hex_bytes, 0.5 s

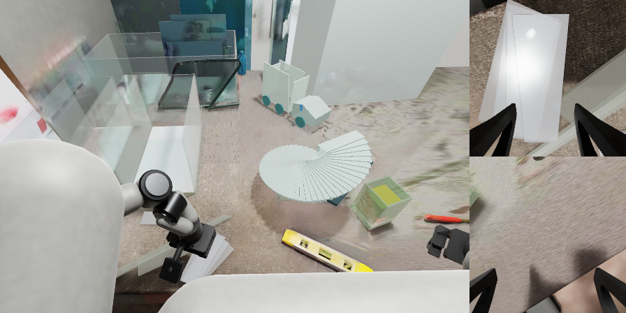R 495 552 211, 22 91 35, 85 0 -53, 89. L -112 609 255, 3 100 0, -94 3 33, 54. Base. Camera 650, -1 71 70, 100 2 0

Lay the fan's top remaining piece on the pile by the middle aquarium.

8008008008008008000287F27D08148107EB815643800800800
